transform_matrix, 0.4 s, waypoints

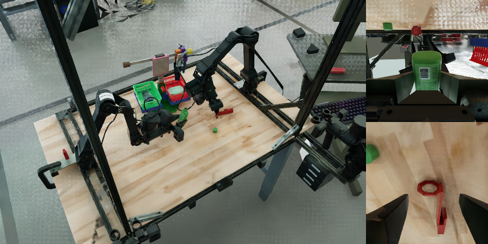R -47 -191 55, -28 -17 -94, 92 -31 -22, 52. L -44 -1 89, 9 -99 -9, 100 9 1, 38. Camera -791 462 1036, 57 -36 -74, -53 -85 0
right matrix: 0.258 0.923 -0.284 -0.047 0.934 -0.314 -0.172 -0.191 -0.248 -0.221 -0.943 0.055; gripper: 0.052
left matrix: 0.000 0.996 0.087 -0.044 0.092 0.086 -0.992 -0.001 -0.996 0.008 -0.092 0.089; gripper: 0.038

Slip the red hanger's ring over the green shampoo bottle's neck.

right matrix: 0.256 0.923 -0.286 -0.058 0.933 -0.313 -0.175 -0.196 -0.252 -0.222 -0.942 0.024; gripper: 0.049
left matrix: 0.000 0.996 0.085 -0.044 0.092 0.084 -0.992 0.000 -0.996 0.008 -0.092 0.089; gripper: 0.000
